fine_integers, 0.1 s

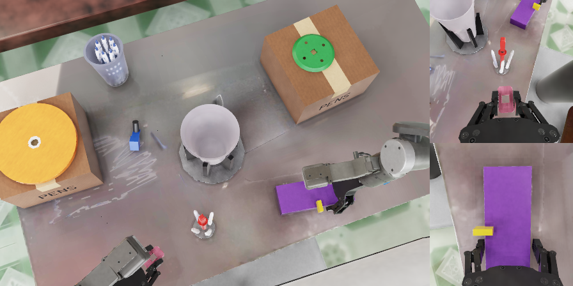R 219 -243 24, 5 34 -94, 99 -14 0, 71. L 188 142 212, 25 -66 -71, -94 -35 -1, 22. Camera 117 51 1045, 27 -9 -96, -32 -95 0
21877,-24287,2438,-21794,-18940,-3924,7097,18813,14184,21246,21097,-14634,8711,2169

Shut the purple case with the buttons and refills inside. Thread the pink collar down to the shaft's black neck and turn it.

21763,-24196,2404,-21762,-19055,-3840,3172,18820,14194,21249,21104,-14640,8708,0
